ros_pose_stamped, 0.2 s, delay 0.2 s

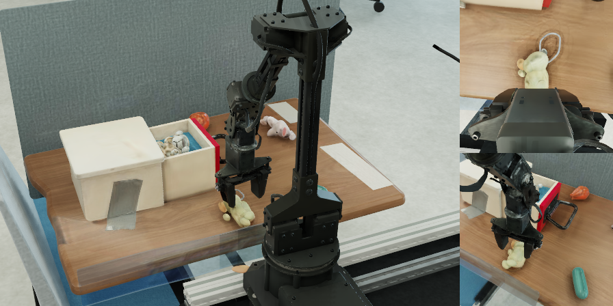R 218 -3 56, 1 0 -100, 18 -98 1, 47. Camera -651 341 725, 79 -29 -53, -34 -94 1
pose: {position: {x: 0.2176, y: -0.0029, z: 0.0561}, orientation: {x: 0.996, y: 0.092, z: 0.006, w: 0.002}}
gripper: {position: 0.0471}

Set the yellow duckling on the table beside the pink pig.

pose: {position: {x: 0.2160, y: -0.0020, z: 0.0321}, orientation: {x: 0.996, y: 0.093, z: -0.003, w: 0.002}}
gripper: {position: 0.0477}
